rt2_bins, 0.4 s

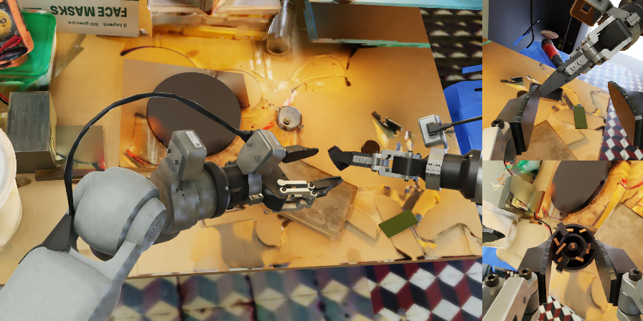R 466 -118 174, 38 77 -51, 28 -62 -73, 34. L 431 -67 222, 26 -93 -25, -88 -33 34, 54. Camera 169 195 847, 39 -21 -90, -9 -98 18

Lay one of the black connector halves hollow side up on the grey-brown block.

0 139 130 101 77 107 132 255 126 134 130 100 169 124 116
